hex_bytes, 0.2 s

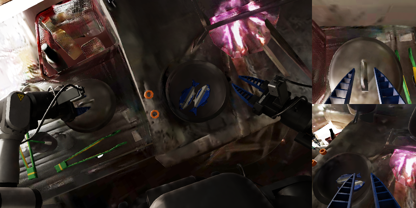R 265 828 242, -72 34 60, 66 9 74, 32. L -259 951 204, 53 82 23, 39 0 -92, 40. Camera 1001, 0 98 20, 100 0 0

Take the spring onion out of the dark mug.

90A65A9A38AF7F086AB3E82180872480980E7F398A
